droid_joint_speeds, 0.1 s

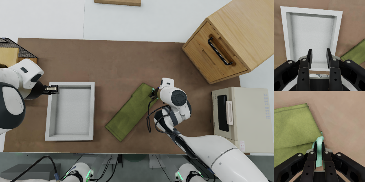R joints 10 20 11 -121 -7 154 -10, 589 -126 22, 20 15 -97, 62 -79 1, 12. L joints 94 -37 -74 -100 -37 87 20, 540 378 319, 1 -1 -100, 9 -100 1, 32. Camera 478 23 897, 12 -3 -99, 1 -100 3

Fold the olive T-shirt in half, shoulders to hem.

[-0.27, 0.10, 0.02, 0.28, 0.10, -0.18, -0.36, 1.00, 0.00, 0.00, 0.00, 0.00, 0.00, 0.00, 0.00, 0.63]
